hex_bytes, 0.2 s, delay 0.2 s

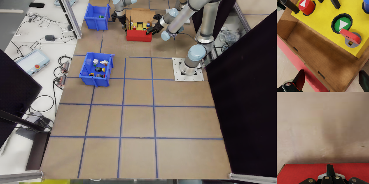R -93 972 1197, 20 98 -1, 5 0 100, 0. L 137 961 1134, -59 80 10, 72 46 51, 88. Camera 1020, 3 89 46, 100 -3 0

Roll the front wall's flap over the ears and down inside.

800800800800800800FFB80981380D7EA7EC81D000
